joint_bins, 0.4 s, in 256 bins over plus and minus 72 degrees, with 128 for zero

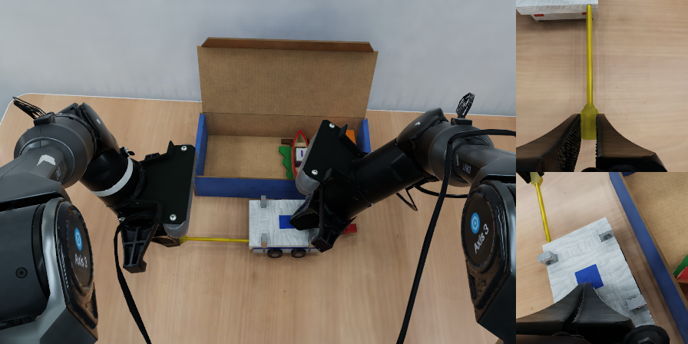R joints -2 106 -56 47 58 -99, 297 -13 52, -4 62 -78, 93 -26 -26, 0. L joints 15 96 -51 -21 58 116, 262 163 51, -1 -32 -95, -100 -4 2, 15. Camera -30 23 655, 56 4 -83, 7 -100 0

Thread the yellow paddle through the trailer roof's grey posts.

128 128 128 128 128 128 0 128 128 128 128 128 128 0
